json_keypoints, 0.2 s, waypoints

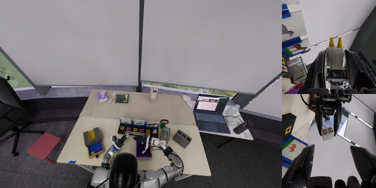R 271 -15 160, 17 98 -13, -48 20 86, 54. L 288 58 145, 68 -56 47, -47 16 87, 28. Camera -56 -62 1019, 67 3 -74, 8 -100 3
{"right": {"points": [250.4, -132.7, 175.3, 288.5, -22.8, 127.8, 253.0, -8.1, 191.3]}, "left": {"points": [206.1, 124.4, 88.3, 277.0, 61.3, 165.5, 299.3, 53.8, 124.2]}}

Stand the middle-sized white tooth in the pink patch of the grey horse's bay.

{"right": {"points": [250.4, -132.7, 175.4, 288.8, -22.9, 127.6, 252.9, -8.0, 191.7]}, "left": {"points": [205.5, 118.8, 92.7, 279.9, 52.7, 160.5, 289.5, 48.9, 143.3]}}
